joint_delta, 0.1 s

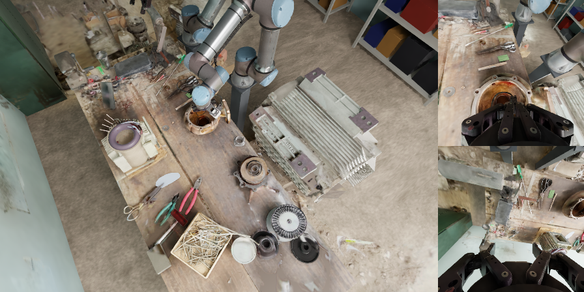R joints 75 -126 111 -105 -84 -13, 374 -183 444, 52 -2 -85, 0 100 -3, 87. L joints 94 -86 114 -99 -106 -61, 382 334 139, -29 -30 -91, -91 39 16, 2. Camera 883 993 1314, -31 -33 -89, -74 67 1

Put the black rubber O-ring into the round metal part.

R500500500500500500501 L501513517472501501499
